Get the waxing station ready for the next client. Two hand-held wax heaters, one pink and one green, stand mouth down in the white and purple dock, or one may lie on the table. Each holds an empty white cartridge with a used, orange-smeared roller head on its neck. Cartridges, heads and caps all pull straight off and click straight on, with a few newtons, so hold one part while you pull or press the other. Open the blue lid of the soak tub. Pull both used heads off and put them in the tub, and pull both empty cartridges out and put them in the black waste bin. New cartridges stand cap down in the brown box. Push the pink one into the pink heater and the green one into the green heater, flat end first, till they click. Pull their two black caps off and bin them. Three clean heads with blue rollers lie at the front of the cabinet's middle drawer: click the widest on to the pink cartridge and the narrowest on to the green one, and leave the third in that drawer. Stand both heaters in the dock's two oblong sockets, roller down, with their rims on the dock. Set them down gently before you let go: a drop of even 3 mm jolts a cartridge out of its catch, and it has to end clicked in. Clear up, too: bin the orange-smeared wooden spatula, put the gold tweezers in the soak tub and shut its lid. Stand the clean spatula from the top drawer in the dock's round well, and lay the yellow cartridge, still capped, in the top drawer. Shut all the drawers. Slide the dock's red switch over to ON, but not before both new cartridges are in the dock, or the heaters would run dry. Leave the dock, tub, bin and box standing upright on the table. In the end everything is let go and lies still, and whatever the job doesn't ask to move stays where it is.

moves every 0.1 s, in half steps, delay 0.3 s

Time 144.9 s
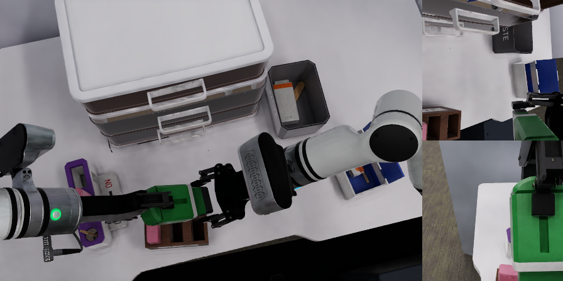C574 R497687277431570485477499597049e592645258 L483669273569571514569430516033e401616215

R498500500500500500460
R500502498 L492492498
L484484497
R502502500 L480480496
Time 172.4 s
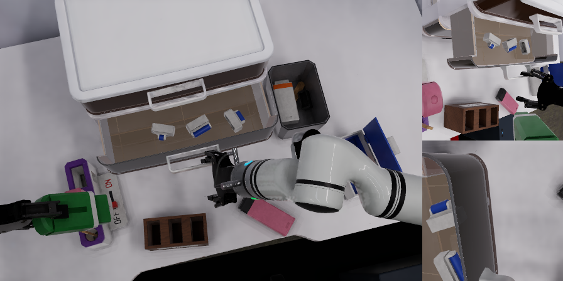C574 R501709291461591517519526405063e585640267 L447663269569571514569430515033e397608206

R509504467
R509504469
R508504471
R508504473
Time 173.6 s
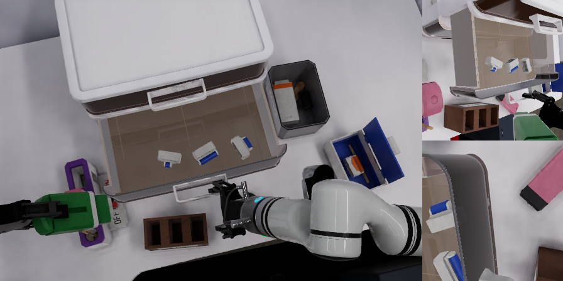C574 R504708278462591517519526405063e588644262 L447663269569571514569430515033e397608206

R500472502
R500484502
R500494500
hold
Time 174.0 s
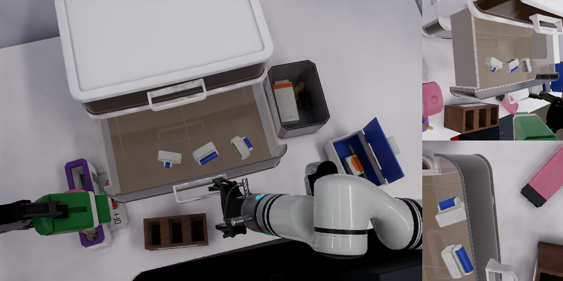C574 R504703278462591517519525405063e587642264 L447663269569571514569430515033e397608206

hold
hold
R500500502500496498500e499496506
R500502502500482492500e489484522
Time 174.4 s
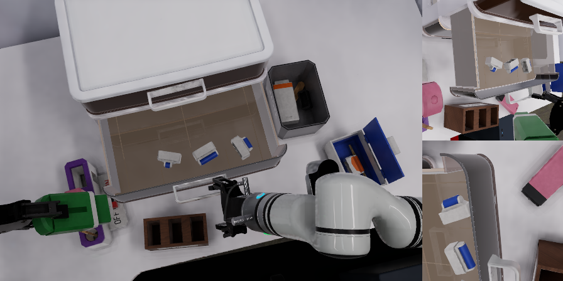C574 R504702278462591517519525405063e587642265 L447663269569571514569430515033e397608206

R497500505501466484500e472468543
R492490509502454480500e457452558
R484476507503446478500e446438562
R476460505502444482500e438428558
R468446497499446487500e438426550
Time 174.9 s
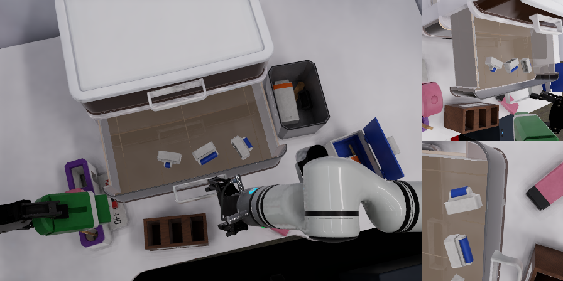C574 R504702278466594510538523410063e583637271 L447663269569571514569430515033e397608206

R469440493498454491500e441430536
R470446489497464495500e452442524
R479464493498478498500e468462514
R492484498500492498500e485484505
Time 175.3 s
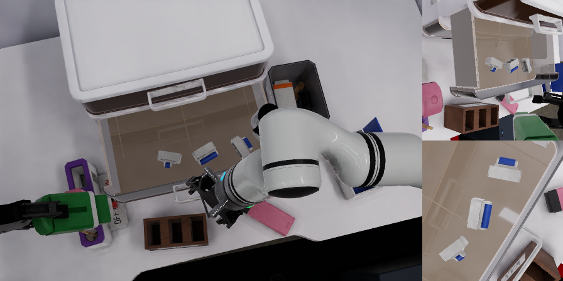C574 R499693277476597498572517433063e572624281 L447663269569571514569430515033e397608206

hold
hold
hold
hold
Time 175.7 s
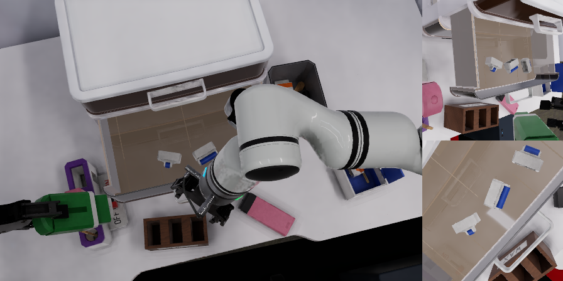C574 R496687276478597495581515443063e566617284 L447663269569571514569430515033e397608206

hold
R496502501500496500500e496498499
R488506510502490498500e485494501
R477512520507486497500e473486500
R471514531509480496500e463480500
R465516539511474494500e455476499
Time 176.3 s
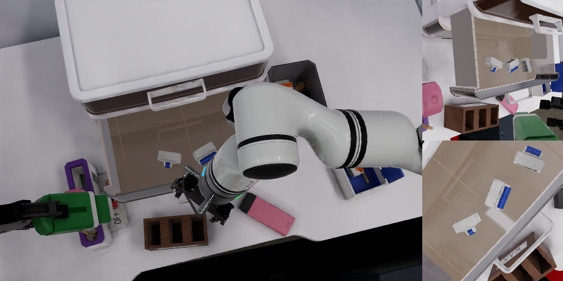C574 R496687276478598494581515444063e566617284 L447663269569571514569430515033e397608206

R460516551515472495500e450472495
R461512557517472496500e448472493
R464506562520474494500e451472489
R468502563520476494500e453472488
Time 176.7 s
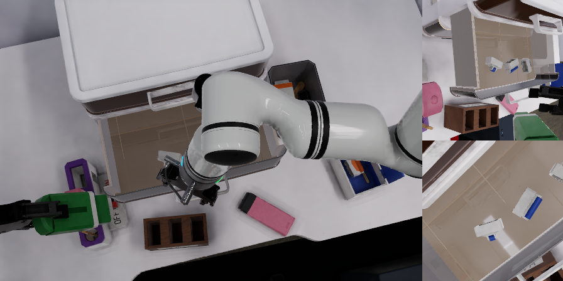C574 R490691284483599499591515461063e557612284 L447663269569571514569430515033e397608206

R471498557519480496500e462476488
R478496546515486497500e472482490
R486496528509490498500e481490492
R494498511e493496496
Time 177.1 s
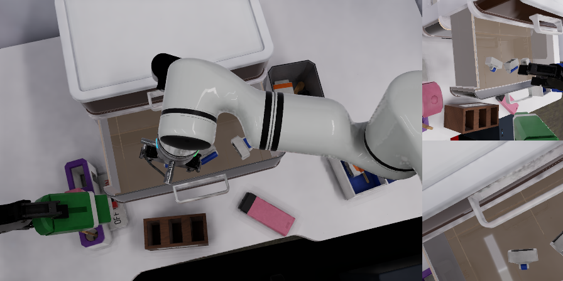C574 R483692297486599509597515481063e548607282 L447663269569571514569430515033e397608206

hold
hold
hold
hold
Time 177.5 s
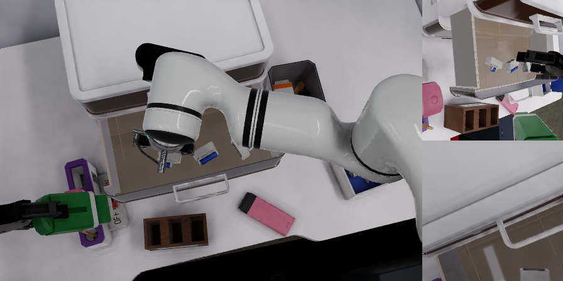C574 R481692302487598514598515488063e544605281 L447663269569571514569430515033e397608206

R500512500502500500492
R500524500500500500492
R500530498500500500495
R502530500
R502532498
R502532500
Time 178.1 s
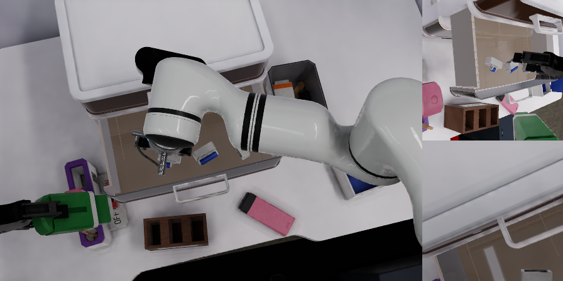C574 R480695302487598515598515488056e544606280 L447663269569571514569430515033e397608206

R502532498
R502522498
R502524500
R502528502
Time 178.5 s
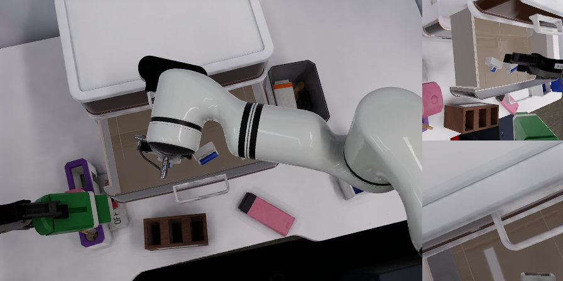C574 R480701302487598515598515488056e543610279 L447663269569571514569430515033e397608206

R502532498
R502530498
R502530498
R502532500
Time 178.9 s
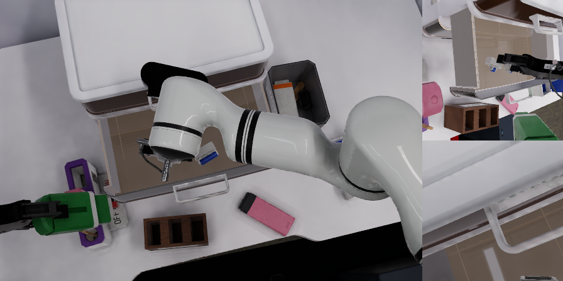C574 R480706302487598515598515488056e542612278 L447663269569571514569430515033e397608206

R502532498e490504490
R502524498e491500494
R498514500
R498516500
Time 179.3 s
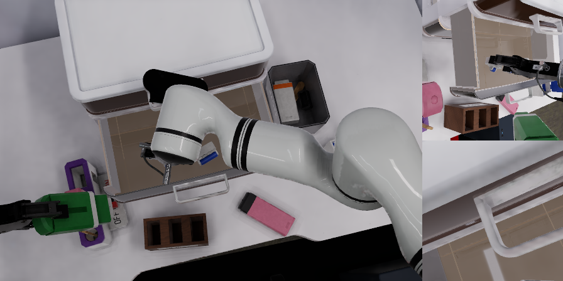C574 R481712302487598515598515488056e541615276 L447663269569571514569430515033e397608206

R500512498500500500460
R500506498498500500460
R502502500498500500460
R502502500500502500460
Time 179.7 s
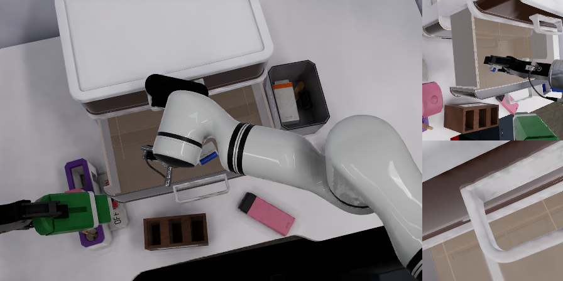C574 R481715302487598515598515488050e540616274 L447663269569571514569430515033e397608206

R500502498500502500460
R502490498
R502478498
R502470502
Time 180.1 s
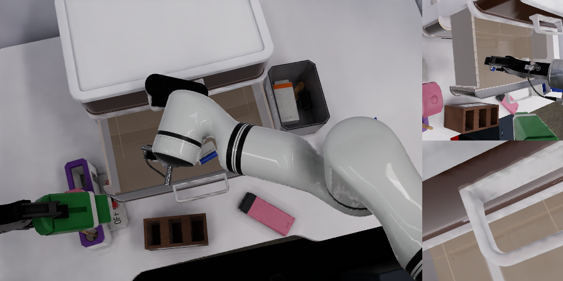C574 R481715302487598515598515488045e540616274 L447663269569571514569430515033e397608206

R501468504
R497466503
R499466504
R499468504
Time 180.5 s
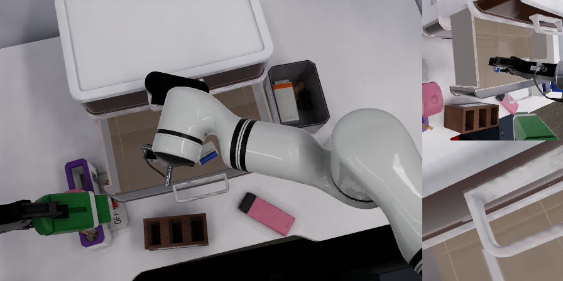C574 R481712302487598514598515487045e541614276 L447663269569571514569430515033e397608206

R499468504
R498468502e502470511
R498466502e502470511
R497464505
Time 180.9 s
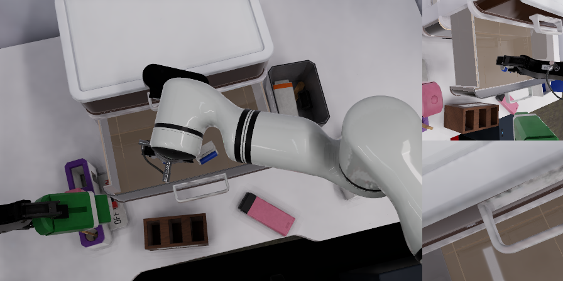C574 R481706302487598514598515487045e542610278 L447663269569571514569430515033e397608206

R499466504
R500468502
R498468502
R499468504
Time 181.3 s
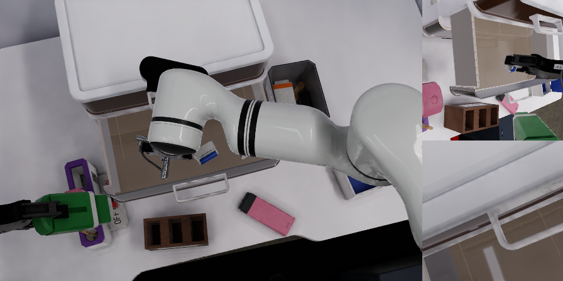C574 R481700302487598514598515487045e543606280 L447663269569571514569430515033e397608206

R499466504
R500478502
R498492502
hold
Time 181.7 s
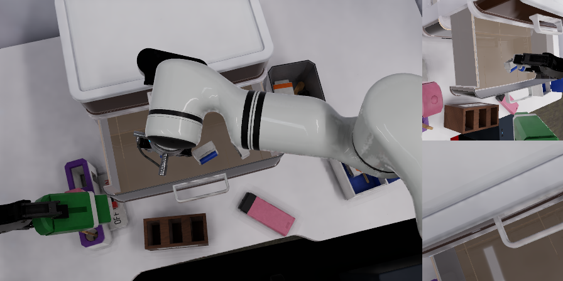C574 R481694302487598514598515488045e544602281 L447663269569571514569430515033e397608206

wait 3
R500498500500498500490e500500500
R499498496500494500490e502502500
R497500493498486502490e506504501
R496500489496480501490e507508504
